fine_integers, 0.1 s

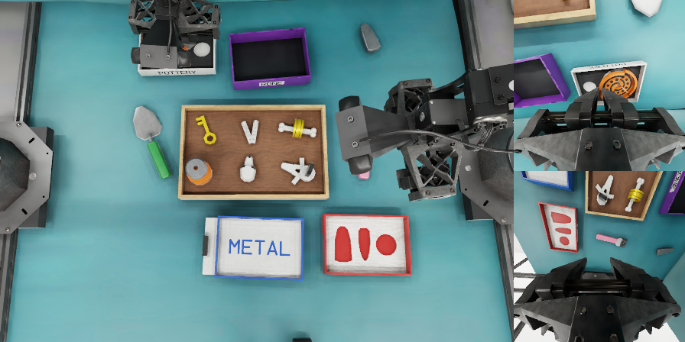R -2 -214 152, -1 1 -100, 100 8 -1, 51. L 253 128 42, 1 0 -100, 9 100 0, 4. Camera -128 -3 673, 20 0 -98, -2 -100 0
-203,-21361,15211,-21150,-22994,0,5150,25304,12842,4169,1424,31327,-47,435

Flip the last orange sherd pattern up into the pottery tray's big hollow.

-187,-21373,15204,-21159,-22992,-13,5132,25119,13035,3287,1285,31399,50,0
